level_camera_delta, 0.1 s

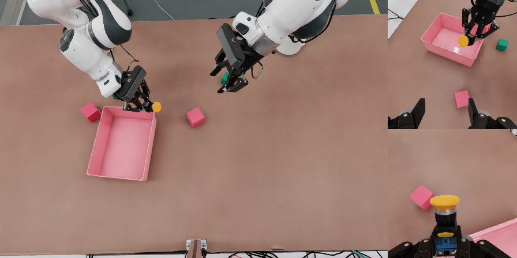R -193 809 379, 49 84 -21, -39 0 -92, 29. L 60 657 391, -55 81 -18, -31 0 95, 65. Camera 1054, -2 94 33, 100 2 0

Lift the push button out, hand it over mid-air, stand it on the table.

R526494502498482491472 L456514496498514509501
